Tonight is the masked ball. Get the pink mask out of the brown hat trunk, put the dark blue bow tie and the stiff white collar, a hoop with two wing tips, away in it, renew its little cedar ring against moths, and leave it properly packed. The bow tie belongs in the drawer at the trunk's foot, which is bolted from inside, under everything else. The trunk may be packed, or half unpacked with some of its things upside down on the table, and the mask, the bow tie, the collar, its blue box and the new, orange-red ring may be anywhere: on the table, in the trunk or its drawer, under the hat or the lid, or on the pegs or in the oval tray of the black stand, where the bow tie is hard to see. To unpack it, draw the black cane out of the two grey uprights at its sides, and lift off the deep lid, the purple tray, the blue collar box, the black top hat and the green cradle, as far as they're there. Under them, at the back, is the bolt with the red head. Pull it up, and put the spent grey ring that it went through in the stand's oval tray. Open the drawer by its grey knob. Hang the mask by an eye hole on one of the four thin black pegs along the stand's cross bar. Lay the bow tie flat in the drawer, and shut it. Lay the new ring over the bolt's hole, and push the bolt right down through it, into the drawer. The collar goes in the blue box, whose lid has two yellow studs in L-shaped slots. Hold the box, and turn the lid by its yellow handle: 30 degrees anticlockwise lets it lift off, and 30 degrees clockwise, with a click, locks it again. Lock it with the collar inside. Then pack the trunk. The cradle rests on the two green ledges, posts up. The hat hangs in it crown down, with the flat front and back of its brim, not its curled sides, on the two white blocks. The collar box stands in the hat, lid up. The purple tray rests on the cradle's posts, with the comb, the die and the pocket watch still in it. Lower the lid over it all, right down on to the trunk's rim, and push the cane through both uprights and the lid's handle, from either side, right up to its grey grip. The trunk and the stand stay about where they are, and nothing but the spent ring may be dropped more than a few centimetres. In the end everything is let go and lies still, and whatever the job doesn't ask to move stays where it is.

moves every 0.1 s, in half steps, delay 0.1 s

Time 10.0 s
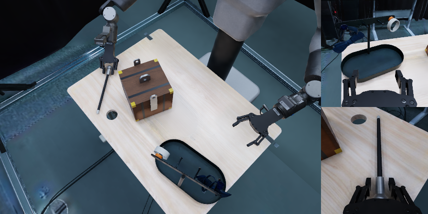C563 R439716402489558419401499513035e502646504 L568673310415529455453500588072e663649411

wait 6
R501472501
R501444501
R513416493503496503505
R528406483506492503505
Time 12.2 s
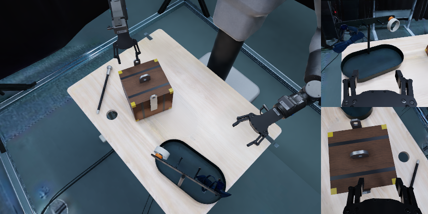C563 R475667380514581443404498473062e484630493 L568673310415529455453500588072e663649411

R524502481507492501500
R527506481507492501500
R531506480507490501500
R522506486507492501500
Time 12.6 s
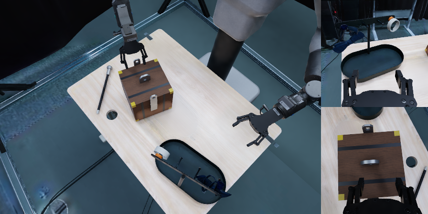C563 R481667376517584448406499467062e481629487 L568673310415529455453500588072e663649411

R517504489506494500500
R513504490504496501500
R510504490
R511504491503496500500
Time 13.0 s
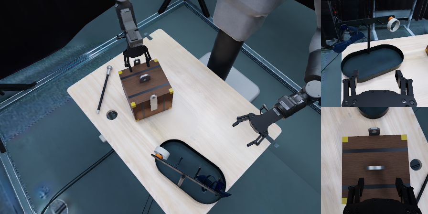C563 R484668374518586452407500464062e480627483 L568673310415529455453500588072e663649411

R508502494e490484490
R508502494503496500500e490482490
R506502494
R504502496
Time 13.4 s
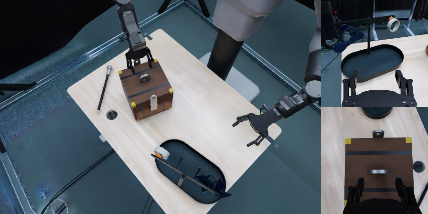C563 R486669373520586453408500462062e479626481 L568673310415529455453500588072e663649411

hold
hold
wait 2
R501516493
R503526489
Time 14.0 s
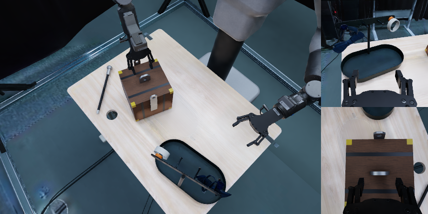C563 R486669372519586453408500462062e479626480 L568673310415529455453500588072e663649411

R508530489503500500500
R506518494
R506514494
R503514494
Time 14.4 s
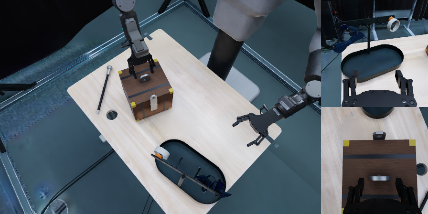C563 R487674370519587454407500462062e480628478 L568673310415529455453500588072e663649411

R504516493
R503510494
R504510496
R504510496
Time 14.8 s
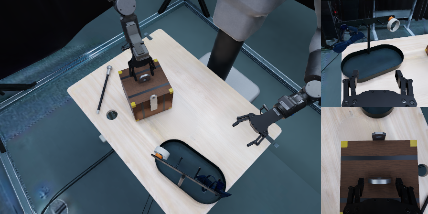C563 R487676369519587454407500462062e481629477 L568673310415529455453500588072e663649411

R506512494
R504512493e497496497
R503508497500500500460e496492499
R497502500500500500460
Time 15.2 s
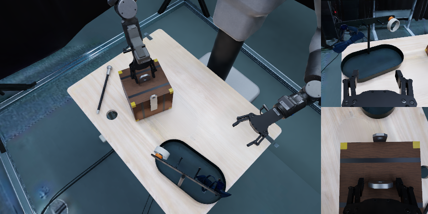C563 R488678368519587454407500462050e481629477 L568673310415529455453500588072e663649411

R497498500500500500460
R501498499500498500460
R501498499500498500460
R501498499500500500460
